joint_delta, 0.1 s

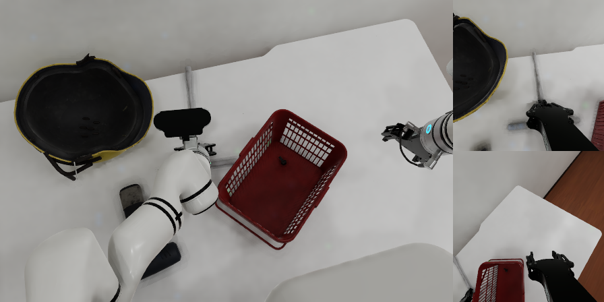R joints 96 58 -40 120 39 -27 -3, 295 -319 172, 26 -15 -95, -78 -62 -12, 61. L joints -56 -126 137 35 -16 -37 -63, 465 51 15, 53 -8 -85, -15 -99 0, 9. Camera 123 71 821, 36 -10 -93, -27 -96 0

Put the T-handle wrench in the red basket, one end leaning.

R500500500500500500500501 L512521499560501459498491
